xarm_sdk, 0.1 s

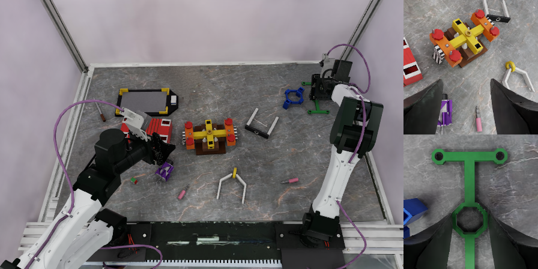R 562 -436 20, 70 0 -71, -2 -100 -1, 42. L 235 144 210, 72 -61 -32, -55 -79 28, 55. Camera -172 6 956, 50 3 -86, 1 -100 -3
right.set_servo_cartesian([561.9, -436.2, 20.4, -179.0, -44.6, -1.7])
right.set_gripper_position(428)
left.set_servo_cartesian([234.7, 144.1, 209.6, 138.6, -64.8, 4.0])
left.set_gripper_position(556)

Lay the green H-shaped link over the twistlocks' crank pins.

right.set_servo_cartesian([549.4, -420.7, 60.9, -178.4, -41.0, 0.9])
right.set_gripper_position(288)
left.set_servo_cartesian([234.7, 144.1, 209.8, 138.4, -64.9, 4.2])
left.set_gripper_position(567)
